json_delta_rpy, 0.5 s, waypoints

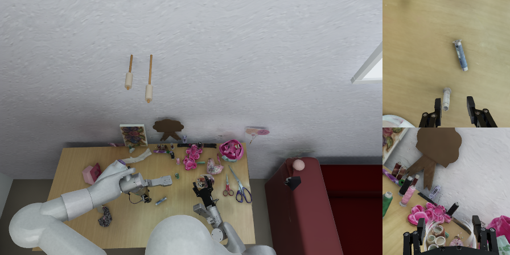R 379 -72 119, 95 31 4, 24 -79 57, 66. L 327 191 117, 4 -9 -99, -96 -28 -1, 36. Camera 43 -19 1314, 48 -1 -88, -5 -100 -1

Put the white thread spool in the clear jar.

{"right": {"position": {"x": 0.1, "y": -0.6, "z": 0.2}, "rotation": {"roll": 0.2, "pitch": 0.0, "yaw": -0.1}, "grip": 0.63}, "left": {"position": {"x": -2.1, "y": 50.6, "z": -16.4}, "rotation": {"roll": 5.4, "pitch": 2.6, "yaw": -1.8}, "grip": 0.53}}
